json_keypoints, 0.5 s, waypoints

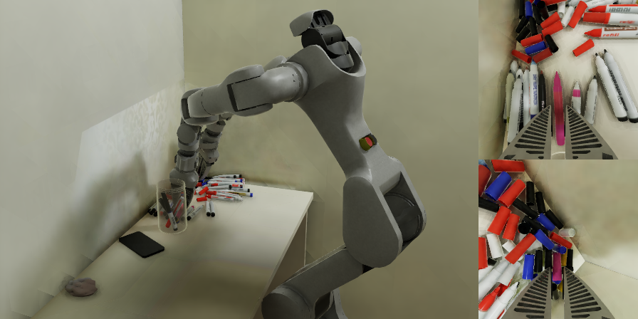R 725 -329 23, 41 -10 -91, 86 -29 42, 20. L 589 -70 13, 24 -7 -97, -89 -43 -19, 23. Base. Camera -743 1300 894, 57 -74 -34, -79 -61 0
{"right": {"points": [676.2, -316.4, 131.7, 708.4, -322.9, 14.6, 742.4, -334.5, 31.2]}, "left": {"points": [560.2, -61.7, 128.9, 569.7, -79.0, 8.6, 607.5, -60.8, 16.5]}, "base": [0.0, 0.0, 0.000]}

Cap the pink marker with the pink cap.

{"right": {"points": [674.4, -315.8, 130.1, 705.8, -322.3, 12.8, 740.0, -333.8, 29.3]}, "left": {"points": [564.9, -63.2, 126.8, 576.0, -79.6, 6.4, 613.7, -58.7, 15.1]}, "base": [0.0, 0.0, 0.001]}
